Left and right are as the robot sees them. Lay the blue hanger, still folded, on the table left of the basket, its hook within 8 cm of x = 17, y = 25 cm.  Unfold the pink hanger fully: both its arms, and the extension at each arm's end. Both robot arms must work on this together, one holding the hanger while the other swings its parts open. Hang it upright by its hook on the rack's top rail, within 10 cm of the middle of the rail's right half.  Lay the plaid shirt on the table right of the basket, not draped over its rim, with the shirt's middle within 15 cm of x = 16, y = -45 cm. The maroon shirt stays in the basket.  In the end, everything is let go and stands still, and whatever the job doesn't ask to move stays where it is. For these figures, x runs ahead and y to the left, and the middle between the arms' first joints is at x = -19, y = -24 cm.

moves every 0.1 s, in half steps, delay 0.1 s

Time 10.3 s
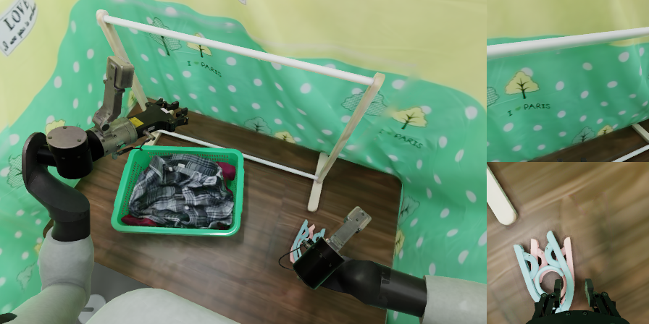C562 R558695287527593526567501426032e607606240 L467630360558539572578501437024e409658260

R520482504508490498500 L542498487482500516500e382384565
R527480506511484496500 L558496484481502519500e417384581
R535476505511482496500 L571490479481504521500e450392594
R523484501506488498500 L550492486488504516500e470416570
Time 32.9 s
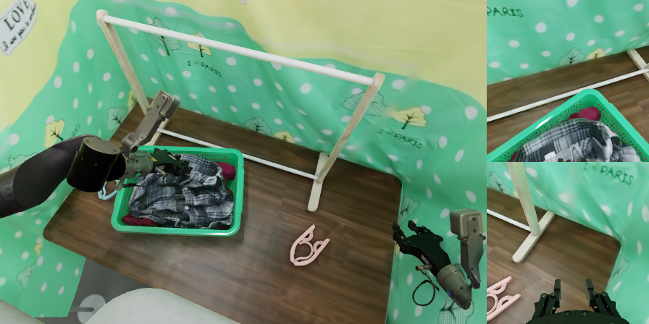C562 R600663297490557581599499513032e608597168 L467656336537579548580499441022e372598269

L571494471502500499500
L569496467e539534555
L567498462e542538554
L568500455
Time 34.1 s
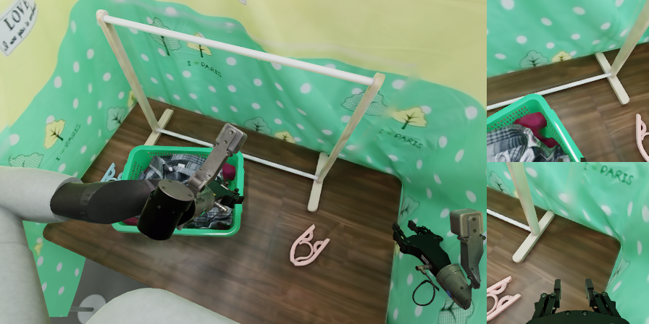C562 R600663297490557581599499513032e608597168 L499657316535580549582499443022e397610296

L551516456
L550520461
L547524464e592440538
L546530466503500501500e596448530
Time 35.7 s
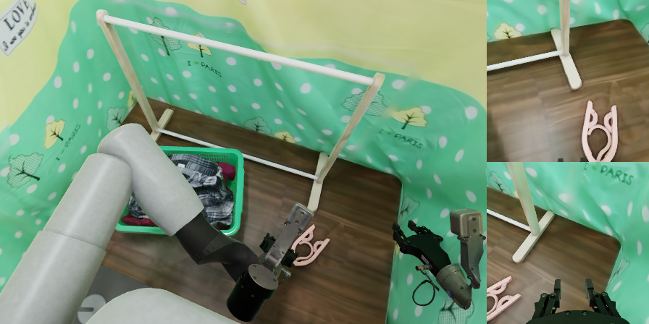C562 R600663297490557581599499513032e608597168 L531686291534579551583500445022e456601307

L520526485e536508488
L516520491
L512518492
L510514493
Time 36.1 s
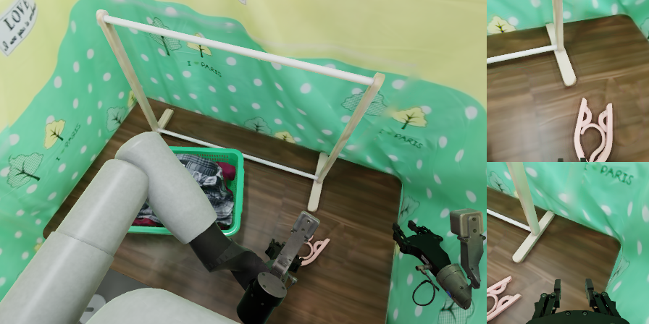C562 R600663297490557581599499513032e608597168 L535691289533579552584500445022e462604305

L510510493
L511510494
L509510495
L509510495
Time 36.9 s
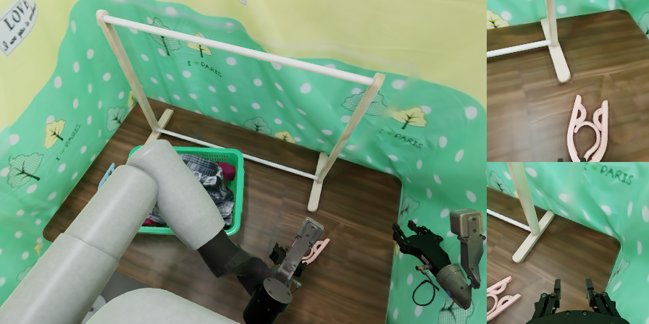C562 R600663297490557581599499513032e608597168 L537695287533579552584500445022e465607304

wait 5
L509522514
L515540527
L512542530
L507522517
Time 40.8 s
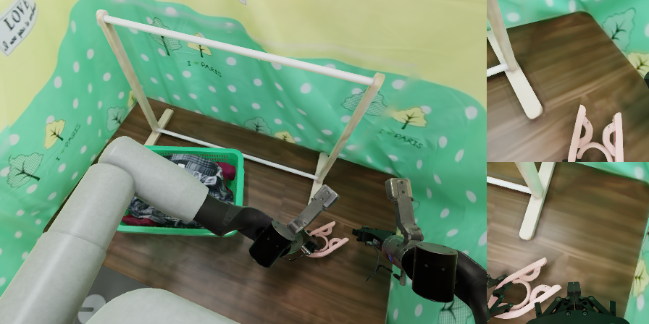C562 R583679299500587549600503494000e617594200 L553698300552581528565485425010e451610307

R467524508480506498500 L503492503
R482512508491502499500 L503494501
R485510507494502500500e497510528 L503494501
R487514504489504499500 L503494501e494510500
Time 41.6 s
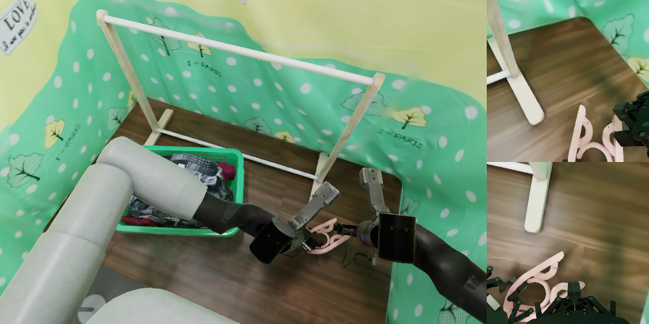C562 R575686301503595532599501488000e616595219 L553697302552580529564485425010e450611307

R489508504494502500500
R490508503494504500500
R492506502
R497502503
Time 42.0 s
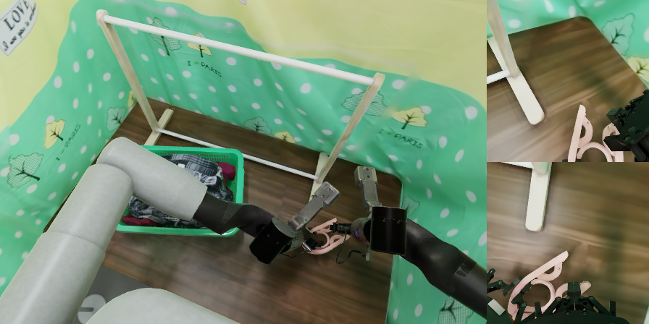C562 R573688301504596527599500486000e615595223 L553697302552580529564485425010e450611307

hold
Re500510500
Re500510500
hold
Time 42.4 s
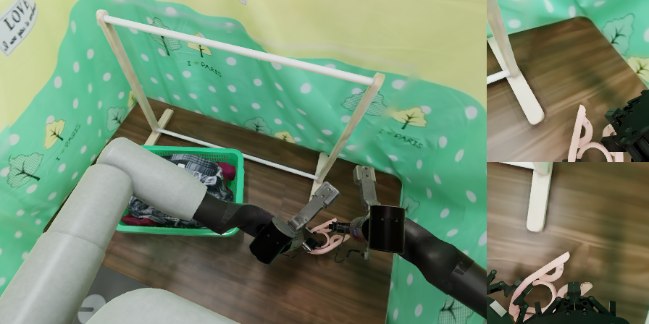C562 R572688301504596527599500486000e615596224 L553697302552580529564485425010e450611307

hold
hold
R507528508 L502498499
R509556516
R502554512499498503500 L499492504499498498491
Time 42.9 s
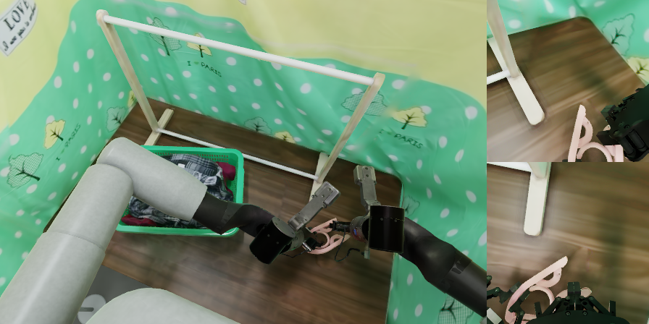C562 R574691303504596528599500485000e614597224 L553697302552580529564485425010e449611307

R497536511499496504500 L495484512499496496491
R490476520506492511500 L484456541500490487491
R481424525512488517500 L474432563500486479491
R477396533517488520500e513490454 L471422574501486477491e411490505
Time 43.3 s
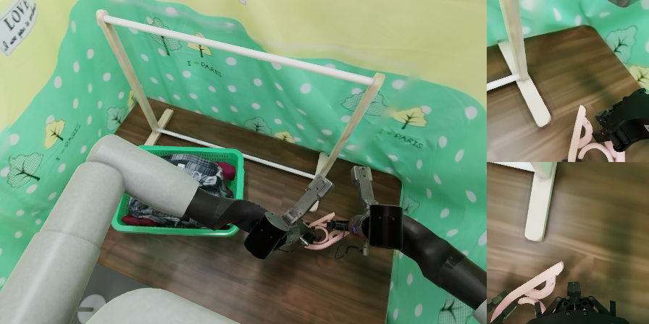C562 R572692306497595530599506490000e614598225 L551691306556577530567481428010e444610308

R474396529515488520500e510494459 L471422572501486477491e414496500
R467400523515488520500 L471426566498484475491
R465398522516488518500 L471426566500484475491
R460396519518488517500 L471424568500484475491
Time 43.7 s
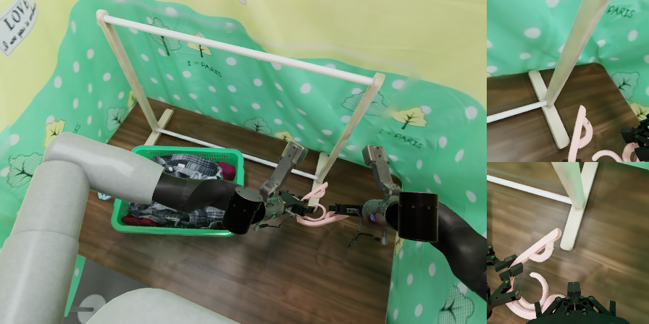C562 R567672312480590539598521500000e616596217 L545676320564567537569469435010e427608308

R455398517519488519500 L471424566500482475491
R451400511519488519500 L471424566500482475491
R450402508519488519500 L470424564500482475491e443508480
R444406503521488519500 L469420567500480473491e447514479
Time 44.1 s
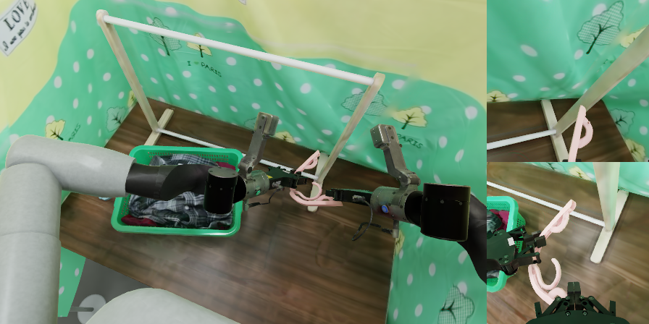C562 R557651315465581547593534512000e617593212 L539661333571555545570456444010e415606306

R441408500523488518500e502508480 L470422562497480470491
R437422495524488517500e502514479 L471420562497478470491
R437438493524490517500 L471420560498476469491
R443464493522492516500 L478428549499478471491
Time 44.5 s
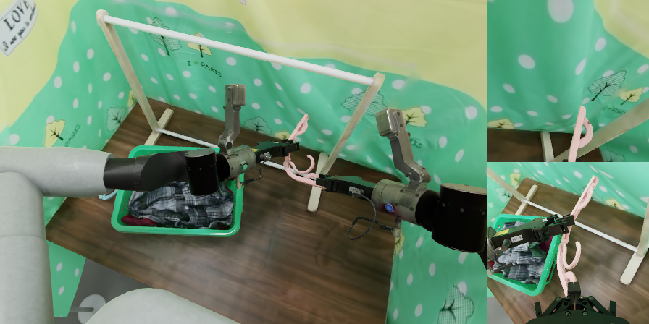C562 R545633315451566557587542526000e617594208 L533644347573540556567440455010e406608302

R451482497523494514500 L481438540498480473491
R465496495515496508500 L488456527498486480491e494518494
R464512499515496508500 L489456525498484480491e498524494
R459518511525498511500 L488448527496476474491
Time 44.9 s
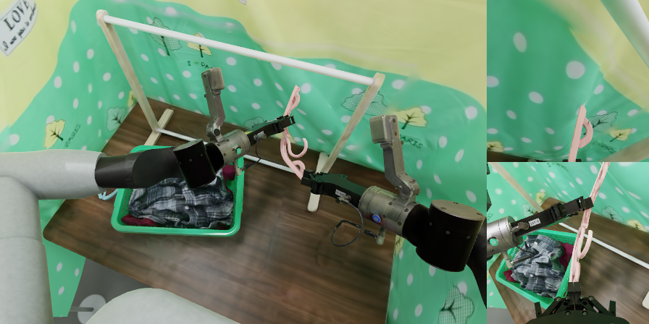C562 R537629315444552565582544536000e617596206 L529632355570528565561429465010e404610301

R463540516526500510500 L495444516497476470491
R467552523526502509500 L500450506497476470491
R477560533525506505500 L506462494496476474491
R486560540526510502500 L513468483494476475491
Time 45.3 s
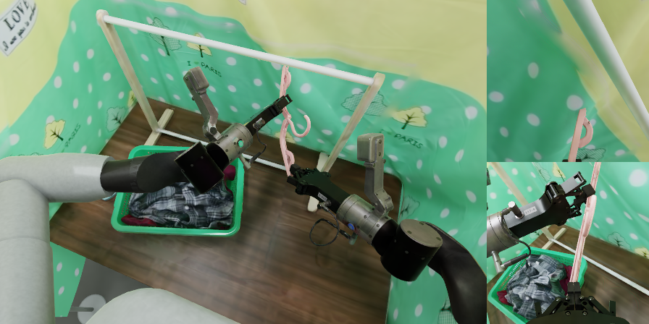C562 R531634321443532576581539544000e617600209 L527622359561515578550416478010e408613301

R491544524513506502500 L515482482495488485491
R495538523513508500500 L521492472496490487491
R501526537523514499500 L516494470495482485491
R497534528515512500500e486544530 L524498465496488487491e550528505
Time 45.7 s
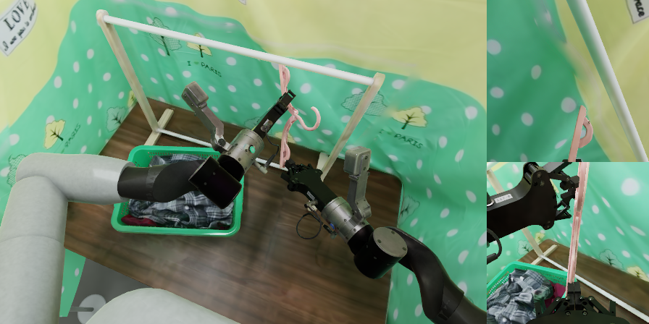C562 R531641329449519584584531544000e616607216 L528618356551511586541410487010e415616304

R495522512504506501500e491528511 L515496482498496494491e525528498
R496506501 L504506494
R505496490
R510494480
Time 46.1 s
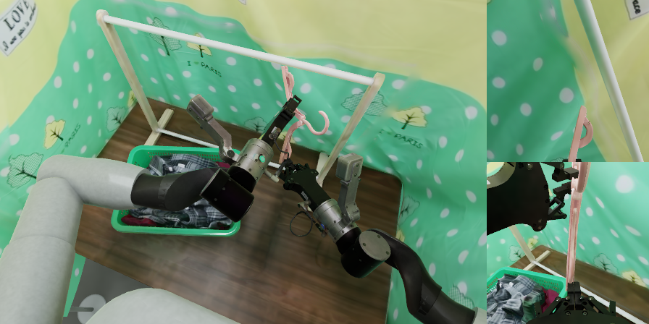C562 R531645331453516587586530541000e614611218 L530617352548510587538408490010e421619304

R510496478
R505498484 Le501526491
R505496488 Le500532487
R505492490502502499500 L500504500
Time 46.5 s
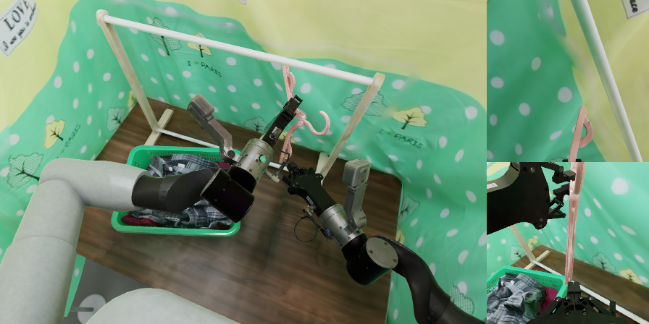C562 R533643328453515587586530541000e615610215 L531617352548510587538408490010e421621304

R506490492
R506490492501504502500
R508490493503504501500 Le501526489
R504494494 Le500530487
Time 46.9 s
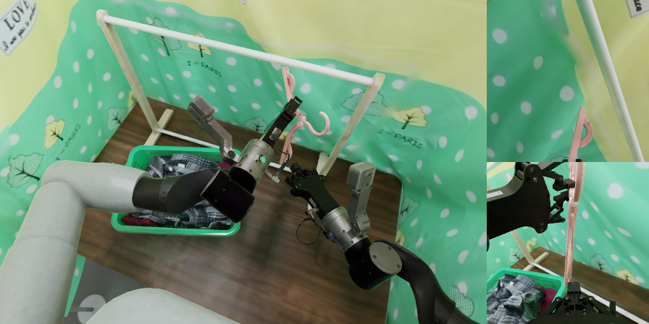C562 R534642326455514588587529540000e616609213 L531617352548510587538408490010e421623303

L498506501
hold
hold
hold
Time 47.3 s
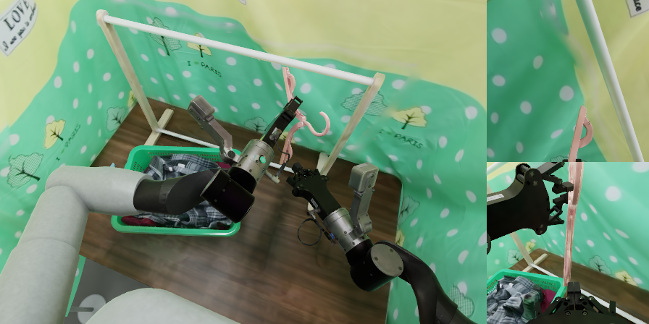C562 R535641326456513589587529539000e616609212 L531618352548510587538408490010e422625302

hold
hold
hold
hold
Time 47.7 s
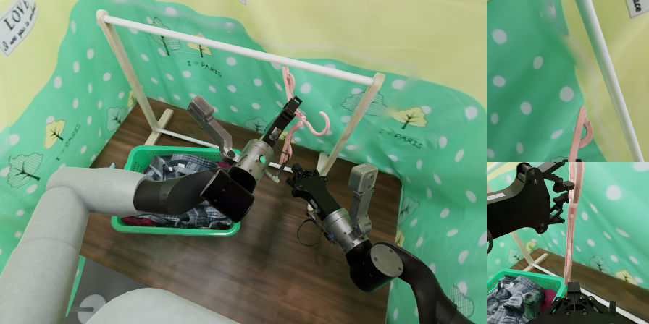C562 R535641326455514589587529539000e616609212 L531618352548510587538408490010e422626302

hold
R495492510499498504524
R489484518500496506524
R488484523501496504518
R490488520
R491492518501496502500
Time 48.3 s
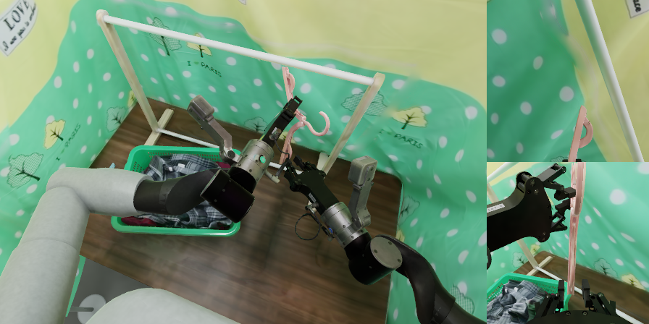C562 R533639328453512588585532541023e615609214 L531618352548510587538408490010e422626302

R495494512
R497498511
R494500513
R492500515
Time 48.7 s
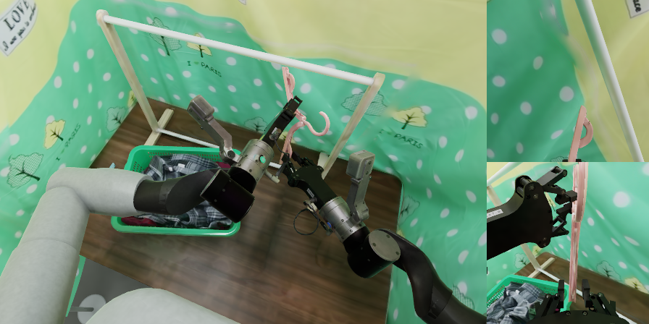C562 R532639331452512587584533543023e615610217 L531618352548510587538408490010e422626302

R494500514
R497500509
R499498504
hold
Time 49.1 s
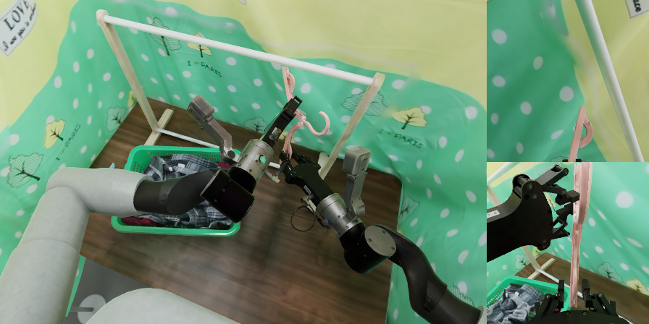C562 R531639333452512587584533543023e614611219 L531618352548510587538408490010e422626302

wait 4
R501500502500500500495
R501500502500500500495
R500500500500500500494
R500500500500500500494
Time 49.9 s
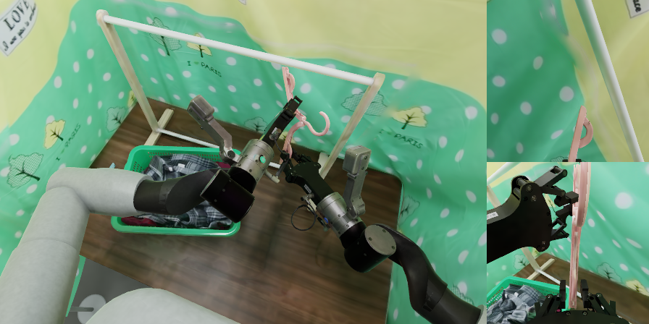C562 R531639333452512587585532543018e614610219 L531618352548510587538408490010e422626302

R500500500500500500494
R500500500500500500494
R500500500500500500495
R500500500500500500495
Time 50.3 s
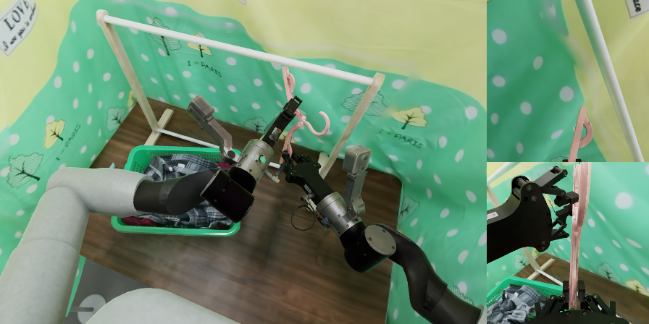C562 R531639333452512587584532543010e614610219 L531618352548510587538408490010e422626302

R500500500500500500495
R500500500500500500495
R500500500500500500495
hold
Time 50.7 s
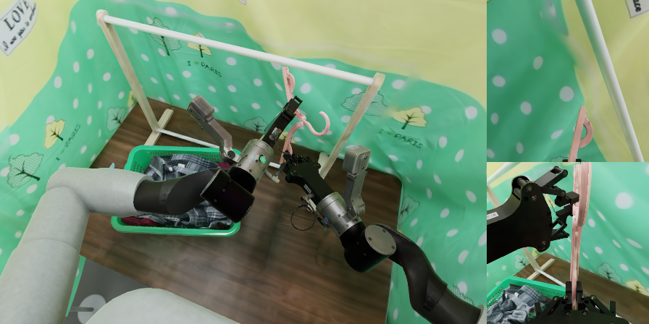C562 R531639333452512587584532543005e614610219 L531618352548510587538408490010e422626302

hold
R500500500500500500507
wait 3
R505502490512506505500
R508504480523510512500
